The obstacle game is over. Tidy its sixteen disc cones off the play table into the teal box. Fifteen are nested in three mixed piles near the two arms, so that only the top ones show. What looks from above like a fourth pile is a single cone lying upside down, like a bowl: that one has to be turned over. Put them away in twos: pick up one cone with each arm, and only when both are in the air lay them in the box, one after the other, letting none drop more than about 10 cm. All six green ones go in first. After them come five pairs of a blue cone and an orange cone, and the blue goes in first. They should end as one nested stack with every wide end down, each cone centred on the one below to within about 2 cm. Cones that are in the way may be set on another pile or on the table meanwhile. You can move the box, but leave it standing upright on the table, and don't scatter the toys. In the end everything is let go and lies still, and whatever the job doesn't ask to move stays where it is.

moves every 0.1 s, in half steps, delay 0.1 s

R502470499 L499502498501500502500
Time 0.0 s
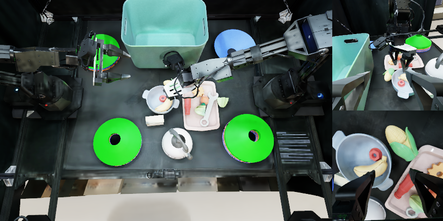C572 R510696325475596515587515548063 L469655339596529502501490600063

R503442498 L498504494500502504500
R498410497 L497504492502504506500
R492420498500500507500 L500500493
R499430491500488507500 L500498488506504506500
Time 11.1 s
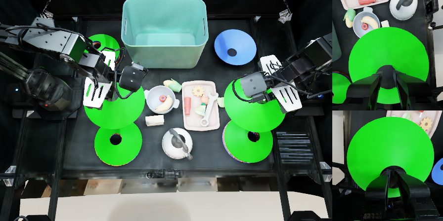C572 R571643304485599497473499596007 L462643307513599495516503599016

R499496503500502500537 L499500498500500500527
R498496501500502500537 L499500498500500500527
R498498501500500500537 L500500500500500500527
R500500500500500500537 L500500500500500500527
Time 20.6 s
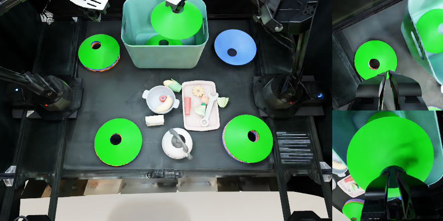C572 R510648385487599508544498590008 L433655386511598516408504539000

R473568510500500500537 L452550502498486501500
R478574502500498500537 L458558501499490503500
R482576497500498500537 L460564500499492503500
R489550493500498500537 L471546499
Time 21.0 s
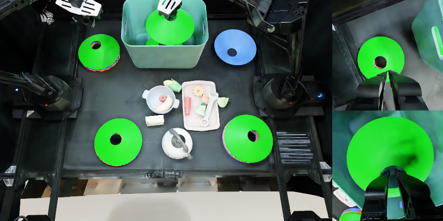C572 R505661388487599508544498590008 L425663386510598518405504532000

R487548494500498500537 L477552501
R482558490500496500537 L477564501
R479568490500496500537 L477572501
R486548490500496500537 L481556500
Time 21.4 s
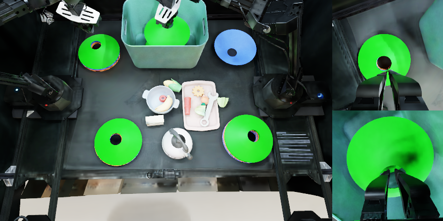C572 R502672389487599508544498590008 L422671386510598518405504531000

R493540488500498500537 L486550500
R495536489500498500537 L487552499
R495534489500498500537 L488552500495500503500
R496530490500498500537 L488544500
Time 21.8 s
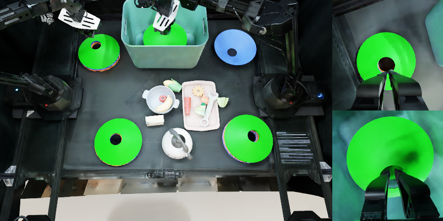C572 R501681388487599508543499590008 L420678386511598519405504531000

R497522492500498500537 L492538498
R496516490501498502537 L493534497
R498514489500498500537 L492532498
R498512489500498500537 L491530496
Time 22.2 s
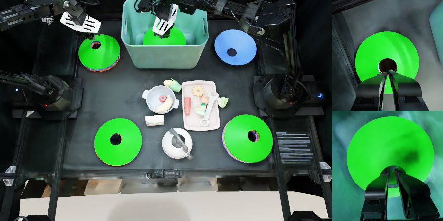C572 R500686388487599508543499590008 L420683387511598519405504531000

R499512491500498500537 L491530496
R499508491500498500537 L493526497
R500504493500498500492 L493522497
R502502492500498500492 L493518497
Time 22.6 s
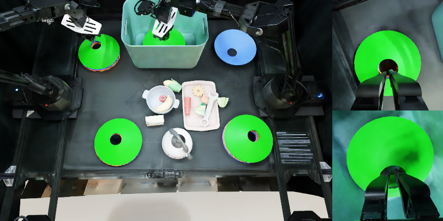C572 R499688388487599507543499590007 L420685387511598519405504531000

R502498492500498500495 L492514495
R502496492 L494514494
R503494493 L493514497
R502494492 L493514497
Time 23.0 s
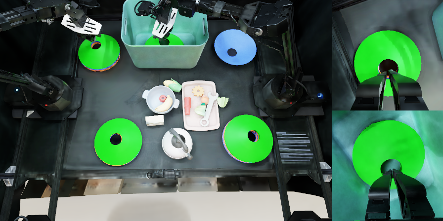C572 R500689388487599507543499590000 L419685387510598519405504531000

R500500500 L500500500500500500500
R500500500500500500500 L500500500
hold
hold
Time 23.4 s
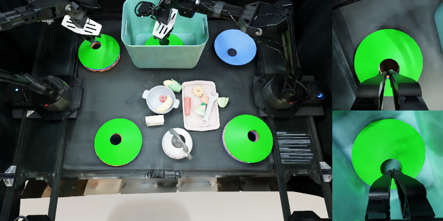C572 R500690388488599507543499590000 L419686387510598518405504531000

hold
hold
R508454490
R514410481500498500500
R524370466502496503500
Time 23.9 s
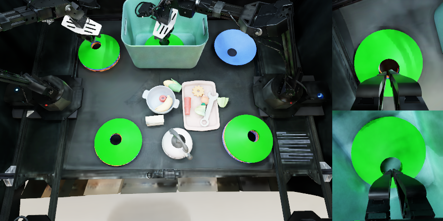C572 R501688387490599506543499591000 L419686387510598518405504531000

R527350457504494507500
R537358443504492507500
R546370435503492505500
R551402435500488504500
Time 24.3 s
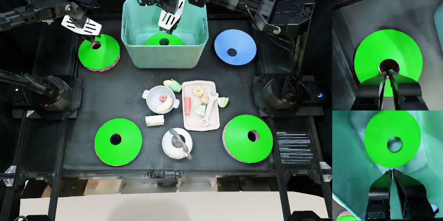C572 R507667380488599507539498592000 L419686387510598518405504531000

R552428436500484504500
R550446440500480504500
R552460436499476503500
R554472432499472503500
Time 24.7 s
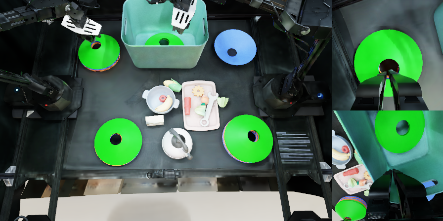C572 R516655370486599506530499595000 L419686387510598518405504531000

R553480431499472503500
R536486451499480503500
R537494453499480503500
R545500448499478503500
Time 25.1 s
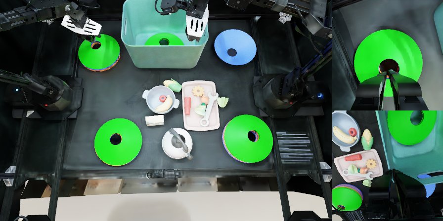C572 R524652361484599504516499599000 L419686387510598518405504531000

R553496434499474503500
R538498448499480503500
R539500449498480501500
R546504445498476501500
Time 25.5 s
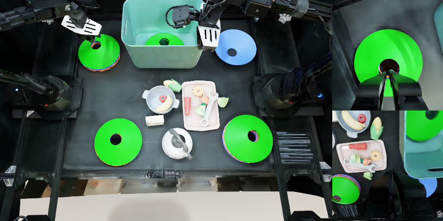C572 R532652352482598502502499600000 L419686387510598518405504531000

R551502435498474501500
R536502449498480501500
R537504450498480501500
R546506445498476501500
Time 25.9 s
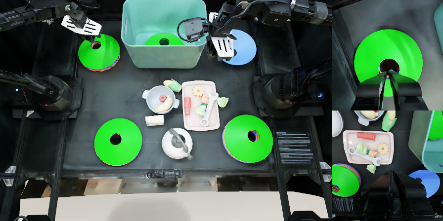C572 R539651344480598499489499599000 L419686387510598518405504531000

R553506434498472501500
R538506448497480499500
R540508451499480498500
R546508445499478498500
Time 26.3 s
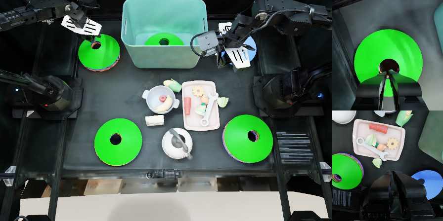C572 R547651335479598496476499597000 L419686387510598518405504531000

R553508434499472498500
R537510450498478497500
R538510452498480497500
R545510448499478498500
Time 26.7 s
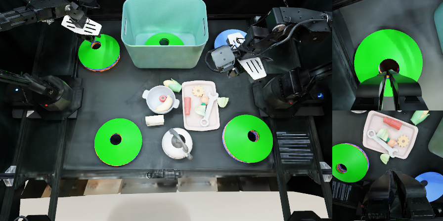C572 R554651327478597493463499593000 L419686387510598518405504531000

R554510432499472498500
R540510451500478496500
R538510452500480496500
R545514448501480497500
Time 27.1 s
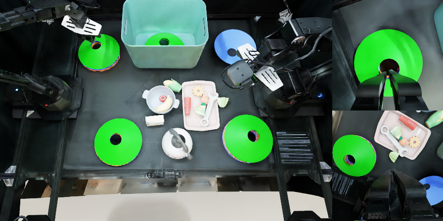C572 R561651318478597489450499586000 L419686387510598518405504531000

R554512435501474497500
R538512452501480497500
R538520455501478497500
R542528450502476496500
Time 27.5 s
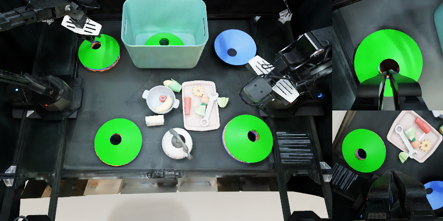C572 R569651309479597485438498579000 L419686387510598518405504531000

R548530441501470497500
R545540441501472497500
R541550445502478499500
R537554450503480498500
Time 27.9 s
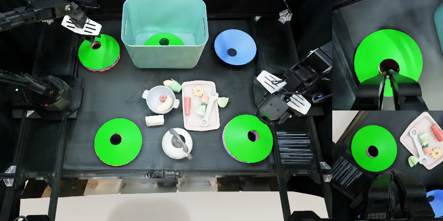C572 R576656300480596481426498568000 L419686387510598518405504531000

R531566459502488496500
R525576465504496495500
R521582470504498495500
R517564478504498495500
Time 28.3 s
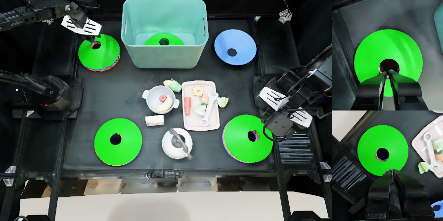C572 R581665293481596479422498563000 L419686387510598518405504531000

R510558486
R506556491
R506554491
R506546494
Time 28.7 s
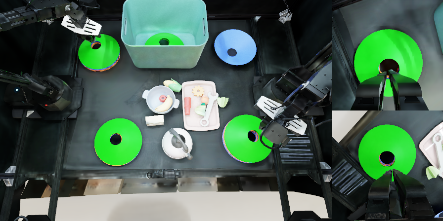C572 R583674290482596479422499562000 L419686387510598518405504531000

R505540497
R505534497
R505532497
R505532497
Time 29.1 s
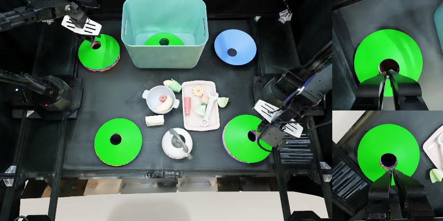C572 R583678289482596479422499562000 L419686387510598518405504531000

R504530500
R504530500
R504524500
R506520501505500497500
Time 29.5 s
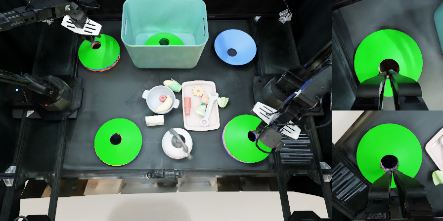C572 R583681288482596479422499562000 L419686387510598518405504531000

R506516501
R504514502505500497500
R504514502
R504514502
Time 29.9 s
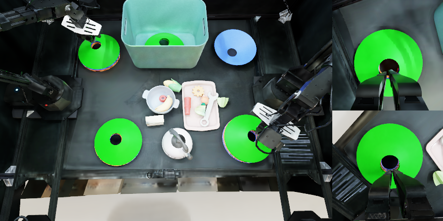C572 R583682288482596479422498562000 L419686387510598518405504531000

R503508501
R503506501
hold
hold
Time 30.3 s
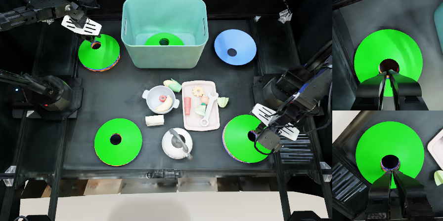C572 R584683288483597481422498563000 L419686387510598518405504531000

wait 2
R503522501506498494500 L501518497493502504500
R503542501512498490500 L501536494488502507500
R501550497514498489500 L501542497488502507500
R500548496512498490500 L504538502492502505500
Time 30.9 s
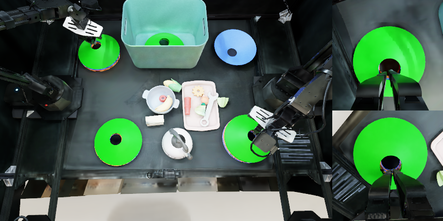C572 R584688289487598486422499562000 L419690386508599514405503531000

R498536494507498493500 L505528504495500503500
R496526493 L506522506
R496516493 L506514506
R497508495 L506510506
